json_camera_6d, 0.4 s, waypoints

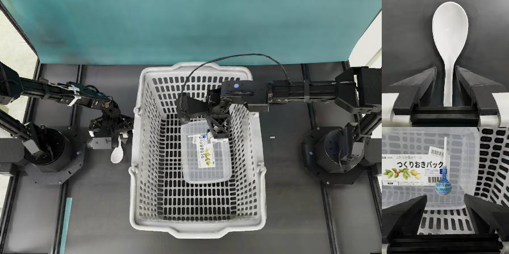R 63 0 911, -13 40 91, -10 -92 39, 46. L -247 52 1044, 6 60 80, -100 3 4, 25. Camera 992, -1 -40 -92
{"right": {"position": [0.063, 0.000, 0.911], "rotation": [-0.986, 0.041, -0.162, -0.102, -0.915, 0.389], "gripper": 0.046}, "left": {"position": [-0.247, 0.052, 1.044], "rotation": [0.001, 0.797, -0.604, -0.998, 0.034, 0.043], "gripper": 0.025}}

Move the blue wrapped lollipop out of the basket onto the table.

{"right": {"position": [0.068, 0.025, 0.957], "rotation": [-0.991, 0.003, -0.136, -0.056, -0.919, 0.391], "gripper": 0.046}, "left": {"position": [-0.257, 0.039, 1.003], "rotation": [0.003, 0.789, -0.615, -1.000, 0.019, 0.020], "gripper": 0.066}}
